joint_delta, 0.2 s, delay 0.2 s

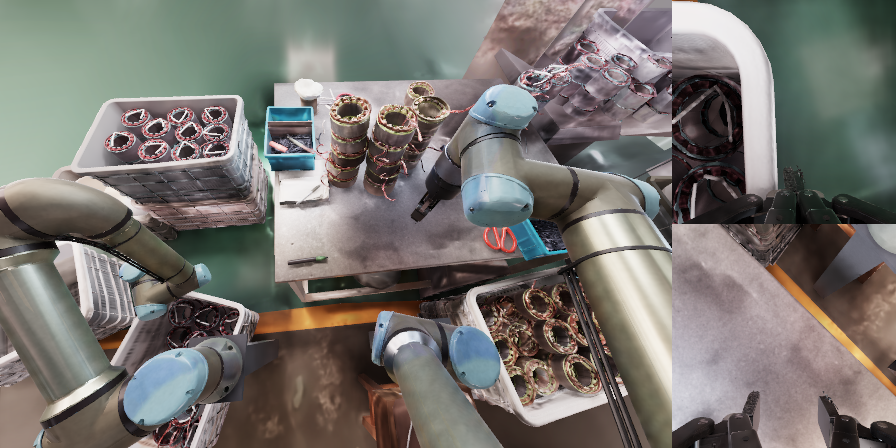R joints 75 -114 122 -99 -90 -60, 341 -266 984, 0 -1 -100, -71 70 -1, 48. L joints 116 -24 128 -195 -90 135, 290 604 441, 1 1 -100, 95 -30 1, 0. Camera 73 7 1496, 42 -8 -90, -7 -100 5

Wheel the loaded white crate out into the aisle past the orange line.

R500500500500500500501 L524503505500499510500
